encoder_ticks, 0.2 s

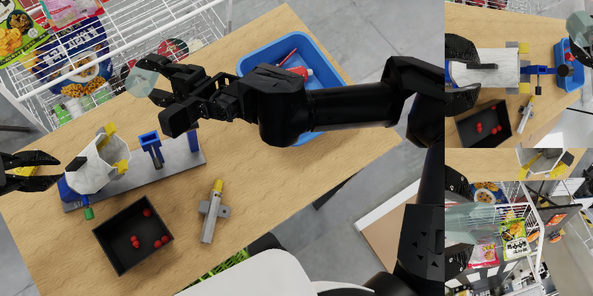R joints -60 -55 71 -119 -8 43 6, 608 -114 265, 81 40 -43, 53 -17 83, 56. L joints -81 34 -87 -45 38 -7 -83, 555 144 209, -17 -70 -69, -97 24 -1, 26. Camera 137 6 1077, 28 -19 -94, -57 -82 0
1361,1422,2850,689,1953,2537,2122,56,1123,2430,1058,1537,2483,1965,1098,26

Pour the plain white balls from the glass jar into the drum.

1438,1393,2747,731,1801,2504,2059,15,1123,2430,1058,1537,2483,1965,1098,27
